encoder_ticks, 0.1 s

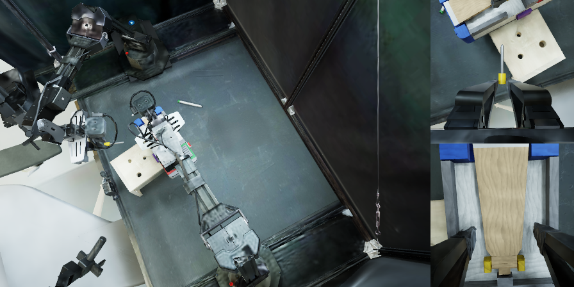R joints 6 18 -11 1 59 -2, -64 59 171, -6 40 -92, 99 15 0, 53. L joints -41 26 -31 22 104 -110, -237 87 210, 39 -13 -91, -31 -95 0, 10. Camera -40 -298 1037, 13 27 -95, 90 -44 0
2114,2248,1920,2059,2718,2024,53,1581,2343,1697,2304,3232,796,10

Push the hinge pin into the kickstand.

2104,2246,1851,2076,2793,1988,59,1577,2340,1710,2308,3233,775,0
